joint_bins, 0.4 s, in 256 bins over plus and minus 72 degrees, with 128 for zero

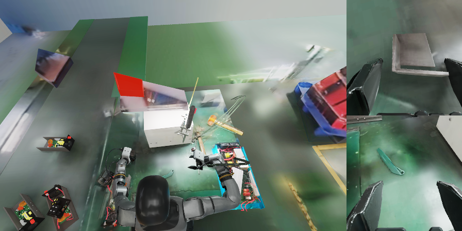R joints -14 -75 12 -1 46 8 70, 257 -172 177, 20 78 -59, 97 -26 -1, 60. L joints -40 34 -11 48 -14 24 -23, 414 235 13, 73 -14 -67, -27 -96 -9, 66. Camera -89 -60 1074, 62 -3 -78, -8 -100 -2

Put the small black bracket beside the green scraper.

128 128 128 128 128 128 128 190 128 128 128 128 128 128 128 25
